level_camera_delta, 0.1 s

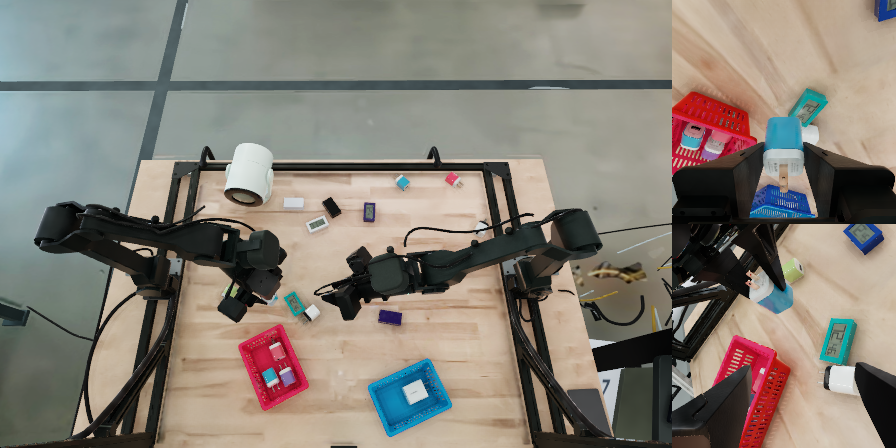R -6 876 243, -86 51 1, 40 66 64, 54. L -157 922 248, 36 91 -22, 53 0 85, 31. Camera 1027, 0 91 43, 100 0 0

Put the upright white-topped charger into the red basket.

R500500500500500500501 L501500498500501500469
